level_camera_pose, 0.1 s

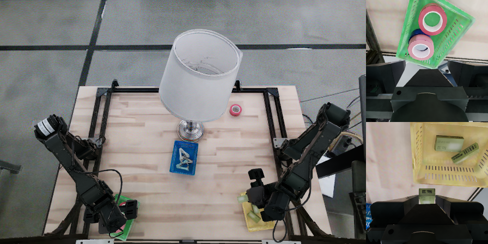R 258 939 106, -45 89 -6, 19 3 -98, 25. L -268 938 26, 3 94 -33, 100 1 9, 78. Camera 1052, -1 91 42, 100 1 0
R565735276455589494519503402025 L433734257503594467600501509078

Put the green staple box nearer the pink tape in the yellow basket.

R568734275457590493520502402000 L433735257503594467600501510079
